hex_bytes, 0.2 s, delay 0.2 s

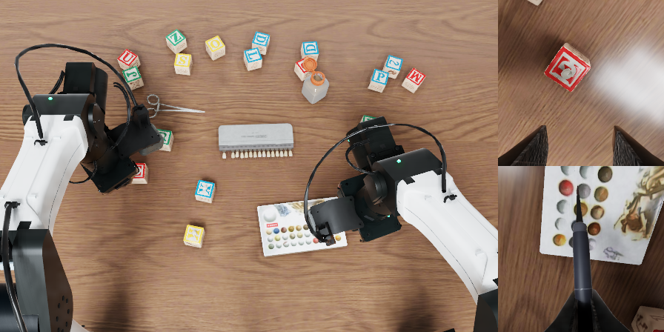R 199 845 226, -8 100 3, -34 -6 94, 8. L -205 817 296, 8 99 6, 60 -1 -80, 41. Camera 910, 2 93 35, 100 -2 0

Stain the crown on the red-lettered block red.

800800800800800800FFF7EC82184A82D7C37F4958
